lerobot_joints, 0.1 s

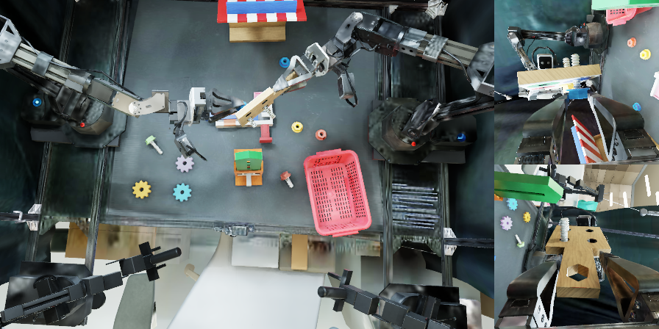R joints -30 -13 33 -92 -70 -24, -10 -70 324, -67 73 -16, -19 4 98, 47. L joints -17 -16 39 -72 -25 156, -41 16 292, 10 -97 -23, 0 23 -97, 24. Camera -311 -21 1048, 18 1 -98, 6 -100 0
{"right_j1.pos": -30.3, "right_j2.pos": -13.5, "right_j3.pos": 33.0, "right_j4.pos": -92.2, "right_j5.pos": -70.3, "right_j6.pos": -24.2, "right_grip.pos": 80, "left_j1.pos": -17.0, "left_j2.pos": -15.7, "left_j3.pos": 38.6, "left_j4.pos": -72.2, "left_j5.pos": -25.0, "left_j6.pos": 156.1, "left_grip.pos": 41}

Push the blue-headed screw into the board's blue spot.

{"right_j1.pos": -29.9, "right_j2.pos": -13.5, "right_j3.pos": 32.9, "right_j4.pos": -92.0, "right_j5.pos": -69.9, "right_j6.pos": -24.2, "right_grip.pos": 73, "left_j1.pos": -16.8, "left_j2.pos": -15.9, "left_j3.pos": 38.1, "left_j4.pos": -72.3, "left_j5.pos": -25.1, "left_j6.pos": 156.4, "left_grip.pos": 20}
